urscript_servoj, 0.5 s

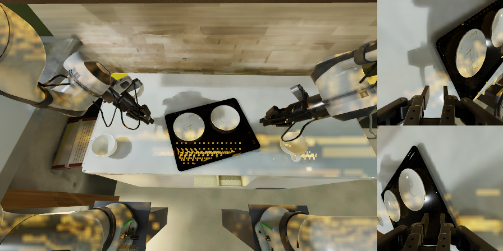R joints -7 8 -9 -148 56 133 -50, 410 -309 90, 9 58 -81, -21 -78 -59, 24. L joints 2 15 1 -138 -42 126 49, 413 216 81, -23 -56 -79, -14 -79 60, 28. Camera 84 19 709, 44 2 -90, 2 -100 -1
servoj([-0.1275, 0.1318, -0.1533, -2.5848, 0.9765, 2.3263, -0.8704]) # right
rq_move(185) # right
servoj([0.0432, 0.2560, 0.0101, -2.4093, -0.7356, 2.1951, 0.8507]) # left
rq_move(175) # left

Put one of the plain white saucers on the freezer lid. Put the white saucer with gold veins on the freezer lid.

servoj([-0.1063, 0.2309, -0.0718, -2.5870, 1.3182, 2.3824, -1.0490]) # right
servoj([0.0254, 0.4184, -0.0663, -2.2498, -0.7924, 2.1519, 0.9451]) # left
rq_move(173) # left
